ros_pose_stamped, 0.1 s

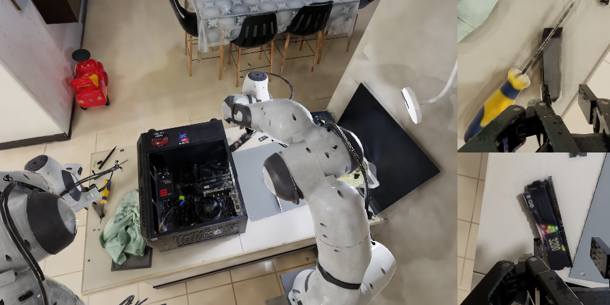R 678 -227 98, 4 6 -100, -96 -27 -6, 50. L 492 476 49, 0 0 -100, -49 87 0, 33. Camera 4 0 1041, 52 -12 -85, -22 -98 0
right_pose: {position: {x: 0.6781, y: -0.2275, z: 0.0977}, orientation: {x: -0.797, y: 0.603, z: 0.001, w: 0.038}}
right_gripper: {position: 0.0503}
left_pose: {position: {x: 0.4923, y: 0.4759, z: 0.0486}, orientation: {x: 0.255, y: -0.967, z: -0.001, w: 0.001}}
left_gripper: {position: 0.0327}

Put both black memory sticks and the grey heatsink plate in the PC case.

right_pose: {position: {x: 0.6865, y: -0.2253, z: 0.0780}, orientation: {x: -0.830, y: 0.557, z: 0.002, w: 0.025}}
right_gripper: {position: 0.0502}
left_pose: {position: {x: 0.4922, y: 0.4758, z: 0.0485}, orientation: {x: 0.254, y: -0.967, z: 0.000, w: 0.002}}
left_gripper: {position: 0.0326}
